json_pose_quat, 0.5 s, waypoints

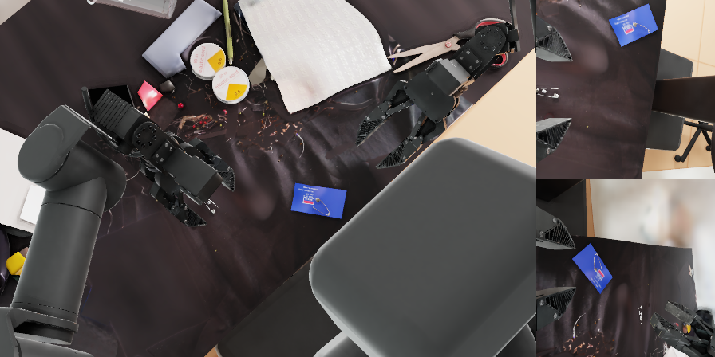R 213 -172 74, -6 83 -55, 100 5 -3, 45. L 295 81 64, -50 -13 -85, -25 97 0, 66. Camera 138 91 1028, 14 -11 -98, -60 -80 0
{"right": {"position": [0.213, -0.172, 0.074], "rotation": [0.353, -0.612, -0.634, -0.315], "gripper": 0.045}, "left": {"position": [0.295, 0.081, 0.064], "rotation": [0.267, 0.122, -0.955, 0.032], "gripper": 0.066}}

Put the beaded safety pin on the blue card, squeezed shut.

{"left": {"position": [0.301, 0.087, 0.052], "rotation": [0.260, 0.002, -0.966, -0.001]}}
